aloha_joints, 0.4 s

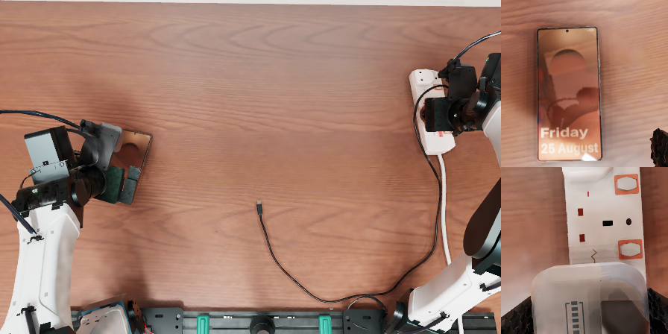R joints -19 111 77 -33 -11 -21, 431 -375 72, 43 3 -90, 6 -100 -1, 65. L joints 16 70 43 -34 16 28, 290 295 108, 51 -12 -86, -26 -96 -2, 94. Camera 31 35 888, 32 -1 -95, 1 -100 1
[0.272, 1.228, 0.743, -0.594, 0.272, 0.494, 0.98, -0.334, 1.935, 1.343, -0.569, -0.185, -0.361, 0.68]

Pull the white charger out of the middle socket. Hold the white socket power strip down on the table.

[0.327, 1.304, 0.788, -0.619, 0.285, 0.530, 1.00, -0.333, 1.930, 1.341, -0.563, -0.186, -0.362, 0.62]
